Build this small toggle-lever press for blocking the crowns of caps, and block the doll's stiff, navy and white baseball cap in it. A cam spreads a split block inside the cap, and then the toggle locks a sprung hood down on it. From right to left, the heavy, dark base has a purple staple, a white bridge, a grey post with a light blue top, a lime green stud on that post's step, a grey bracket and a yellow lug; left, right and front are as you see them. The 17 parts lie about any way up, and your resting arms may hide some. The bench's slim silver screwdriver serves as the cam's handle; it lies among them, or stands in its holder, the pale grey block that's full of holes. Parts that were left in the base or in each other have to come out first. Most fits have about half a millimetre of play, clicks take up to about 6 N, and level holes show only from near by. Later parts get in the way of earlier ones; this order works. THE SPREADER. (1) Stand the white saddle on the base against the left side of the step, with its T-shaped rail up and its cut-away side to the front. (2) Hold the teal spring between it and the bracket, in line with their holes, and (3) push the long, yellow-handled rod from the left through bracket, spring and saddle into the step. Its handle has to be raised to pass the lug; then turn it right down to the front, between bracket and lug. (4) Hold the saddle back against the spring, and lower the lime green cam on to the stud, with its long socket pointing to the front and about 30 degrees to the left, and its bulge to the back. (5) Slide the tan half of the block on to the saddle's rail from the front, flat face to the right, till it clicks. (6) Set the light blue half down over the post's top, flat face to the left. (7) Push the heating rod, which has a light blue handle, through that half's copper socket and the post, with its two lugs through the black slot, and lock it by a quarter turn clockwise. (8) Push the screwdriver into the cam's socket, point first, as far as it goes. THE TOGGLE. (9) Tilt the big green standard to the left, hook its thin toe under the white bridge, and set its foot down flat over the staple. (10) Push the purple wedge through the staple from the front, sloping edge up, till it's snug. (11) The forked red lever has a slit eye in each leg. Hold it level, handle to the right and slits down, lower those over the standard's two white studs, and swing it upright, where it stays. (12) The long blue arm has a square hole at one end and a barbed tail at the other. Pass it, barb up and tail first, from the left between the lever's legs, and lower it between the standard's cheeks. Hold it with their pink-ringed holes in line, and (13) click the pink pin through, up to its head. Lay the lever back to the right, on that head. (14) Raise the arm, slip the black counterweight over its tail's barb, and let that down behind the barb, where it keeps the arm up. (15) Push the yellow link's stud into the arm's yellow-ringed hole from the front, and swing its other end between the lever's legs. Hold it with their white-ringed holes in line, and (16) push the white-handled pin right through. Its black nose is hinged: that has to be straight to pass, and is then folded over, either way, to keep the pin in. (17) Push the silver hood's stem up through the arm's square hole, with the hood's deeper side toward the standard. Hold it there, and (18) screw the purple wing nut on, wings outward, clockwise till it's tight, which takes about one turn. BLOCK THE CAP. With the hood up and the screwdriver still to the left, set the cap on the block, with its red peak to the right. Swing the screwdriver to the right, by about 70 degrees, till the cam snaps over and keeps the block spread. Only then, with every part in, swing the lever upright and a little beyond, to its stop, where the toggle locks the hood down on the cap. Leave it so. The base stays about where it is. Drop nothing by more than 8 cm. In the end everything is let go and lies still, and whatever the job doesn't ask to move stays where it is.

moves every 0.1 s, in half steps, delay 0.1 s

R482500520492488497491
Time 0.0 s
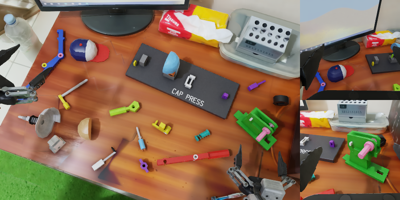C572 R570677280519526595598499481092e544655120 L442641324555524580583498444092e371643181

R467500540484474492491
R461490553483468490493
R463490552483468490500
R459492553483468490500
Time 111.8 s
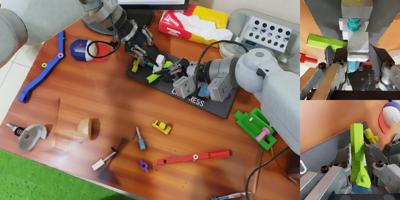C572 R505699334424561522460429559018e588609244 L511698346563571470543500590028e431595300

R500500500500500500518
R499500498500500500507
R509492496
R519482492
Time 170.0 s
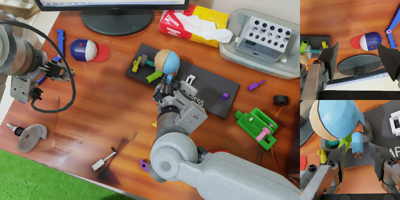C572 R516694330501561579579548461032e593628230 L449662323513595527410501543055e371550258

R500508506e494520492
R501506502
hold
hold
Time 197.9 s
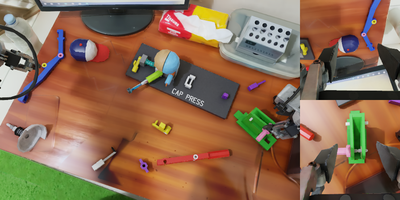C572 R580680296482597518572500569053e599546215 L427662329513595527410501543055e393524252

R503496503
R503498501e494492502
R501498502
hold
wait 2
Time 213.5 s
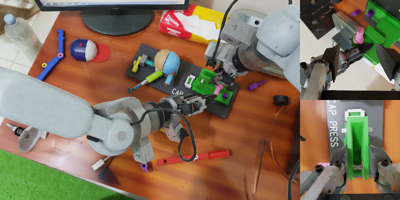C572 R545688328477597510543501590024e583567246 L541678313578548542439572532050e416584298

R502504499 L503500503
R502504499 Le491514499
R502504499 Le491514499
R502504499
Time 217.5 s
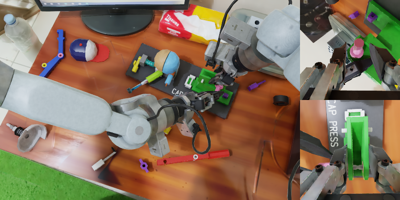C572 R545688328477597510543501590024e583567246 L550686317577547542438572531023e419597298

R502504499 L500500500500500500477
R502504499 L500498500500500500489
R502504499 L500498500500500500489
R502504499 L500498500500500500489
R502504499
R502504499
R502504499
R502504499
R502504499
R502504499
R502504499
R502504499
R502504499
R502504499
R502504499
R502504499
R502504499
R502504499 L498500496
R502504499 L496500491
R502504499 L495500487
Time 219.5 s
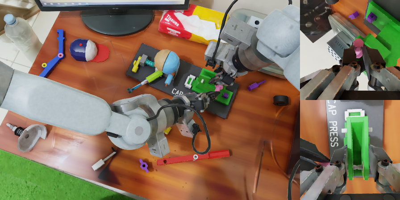C572 R545688328476597510543501590024e583567246 L549686317577548542438572531011e419597298

R502504499 L495500487
R502504499 L495500487
R502504499 L495502487e488516496
R502504499 L495502489e488516496
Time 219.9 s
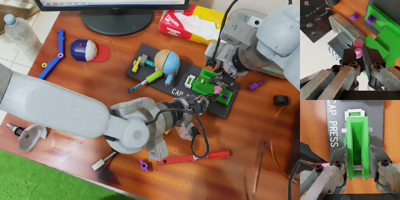C572 R544688328476597510543501590024e583567246 L549686315577548543438572531011e418597298

R502506499 L500502489
R502506499 L502504495
R502504499 L502504495
R502504499 L500502496
R502504499 L500502496
R502504499 L500502496
R502504499 L500502496
R502504499 L500502496
R502504499 L500502496
R502504499 L500502496
R502504499
R502504499
R500504500 L495500489
R500504500 L490500480
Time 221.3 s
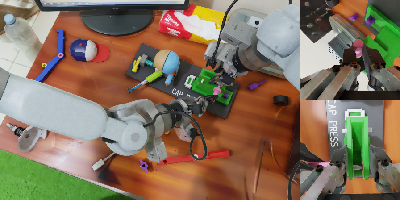C572 R545688328476597510543501590024e583567246 L548686314577547543438572531011e417599298

R502504499 L489498479
R502504499 L491498484
R500504500 L492498490e488514496
R500504500 L487502501e485516495
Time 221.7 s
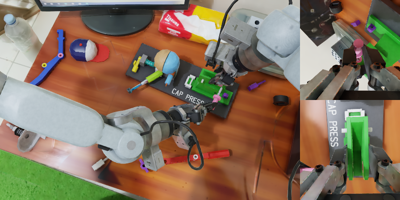C572 R545688328476597510543501590024e583567246 L547685308578547541440573532011e416599297

R500504500 L484504502501494502490
R500504500 L486502503
R500504500 L488504507
R500504500 L488506513
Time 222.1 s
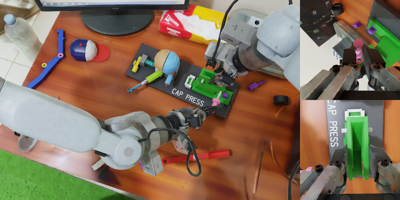C572 R545688328476597510543501590024e583567246 L546685306578547541439573532011e414601297

R500504500 L490504517
R500504500 L490504517
R500504500 L490504517
R502504499 L490504517
R500504500 L493502514
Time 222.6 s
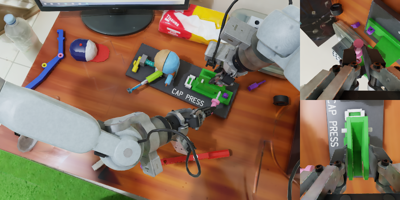C572 R545688328476597510543501590024e583567246 L546685306578547542439573531011e414601297

R500504500 L496502510
R500504500 L499500507
R500504500 L497500503
R500504500
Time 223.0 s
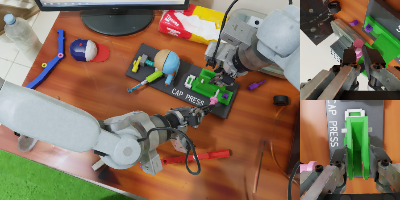C572 R545688328476597510543501590024e583567246 L545685308577547543438572531011e414601297

R502504499
R502504499
R500504500
R500502500500500500520
R500500500500500500520
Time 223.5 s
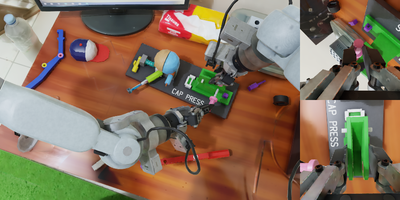C572 R545688328476597510543501590024e583567246 L545685308577548543438572531011e414601297

R500500500500500500518
R500498500500500500507
R504484498
R507468495
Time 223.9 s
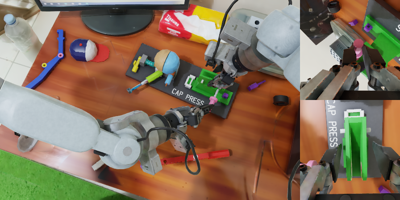C572 R545688328476597510543501590042e583566246 L545685308577548543438572531011e414601297

R516442491
R520426490
R516450496
R507484497
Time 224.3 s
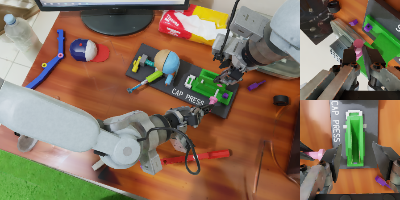C572 R547675328476597511543500590042e584560242 L545685308577548543438572531011e414601297

R501502493
R502502495
R502502495
R502502495
R503500497
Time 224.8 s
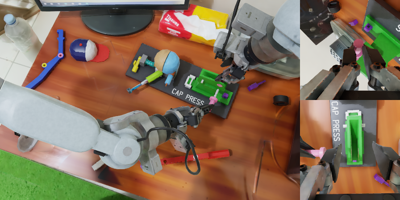C572 R547676327476597510543501590042e585559242 L545685308577548543438572531011e414601297

hold
hold
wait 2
L491514484497498514490
L483528468494496528490
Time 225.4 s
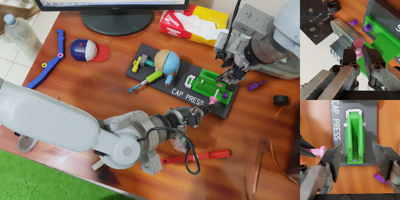C572 R547676327476597510543501590042e585559242 L544686308575549543436571530011e415600297

L486532450492498533490
L484536450492498533490e542492507
L491522467495500519490e516512502
L494518470495500515490
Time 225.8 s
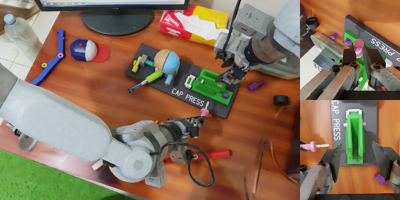C572 R547676327476597510543501590042e585559242 L540693301561567543421556525011e423596299

L488524470494500518490
L493522468496500517490
L494516481496500512490
L495512483498500512490e511518500
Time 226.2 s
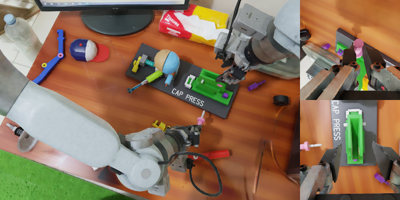C572 R547676327476597510543501590042e585559242 L537697295553574541415548523011e427597299

L495512487498498512490e508522499
L499512483496500510490
L499510487497500510490
L498508490497500510490
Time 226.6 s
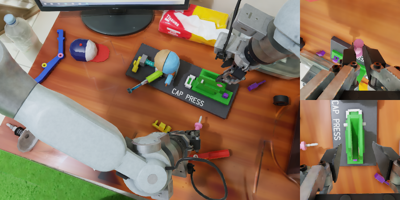C572 R547676327476597510543501590042e585559242 L536700292545580540411540522011e430599299

L500508489497500510490e511514500
L499506492499500507490e506518498
L501506493
L502502495
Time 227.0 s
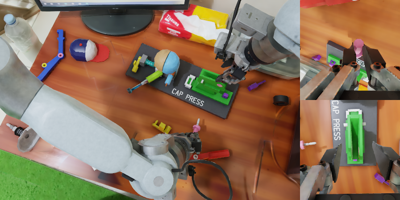C572 R547676327476597510543501590042e585559242 L535701291541582539409536521011e432600299

L505502496
L505502496
L503502497
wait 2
L502512499
L502522499
L499526498
L498520501
